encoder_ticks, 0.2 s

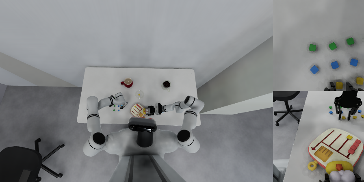R joints 56 89 -32 67 58 39 -172, 235 -86 26, 3 70 -71, 100 -4 0, 52. L joints -57 -98 157 71 115 61 35, 298 151 17, 1 0 -100, 98 -21 1, 27. Camera 46 22 1264, 30 -1 -95, -3 -100 0
2690,3059,1682,2807,2707,2495,88,52,1398,936,3829,2857,3356,2745,2444,27

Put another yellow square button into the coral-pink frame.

2690,3059,1682,2807,2707,2495,88,46,1391,927,3829,2844,3350,2752,2448,3
